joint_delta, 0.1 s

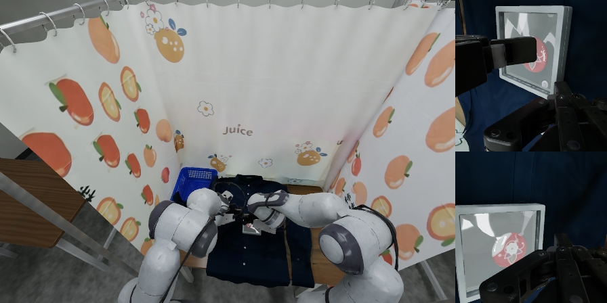R joints -19 17 43 -141 51 157 -25, 436 -35 69, -2 51 -86, 1 86 51, 0. L joints -36 29 12 -124 -84 138 47, 489 -17 29, 0 -67 -75, 2 75 -67, 1. Camera -50 42 1152, 70 3 -71, 4 -100 -1

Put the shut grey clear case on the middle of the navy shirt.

R514504500501479514527499 L501500499500500500500499
